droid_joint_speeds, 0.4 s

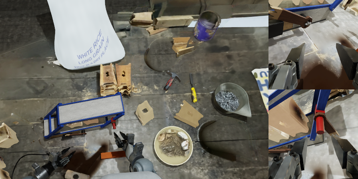R joints -84 89 5 96 24 -16 4, 405 67 186, 75 44 -50, 19 -86 -48, 39. L joints 64 -34 24 -52 -76 -32 49, 336 359 95, 66 -63 -41, -53 -78 34, 47. Camera 68 -4 1494, 43 -3 -90, -5 -100 1

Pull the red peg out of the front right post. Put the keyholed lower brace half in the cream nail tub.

[0.07, -0.11, -0.16, 0.00, 0.24, 0.13, 0.23, 0.62, 0.16, -0.13, -0.14, -0.09, -0.36, 0.05, -0.15, 0.54]
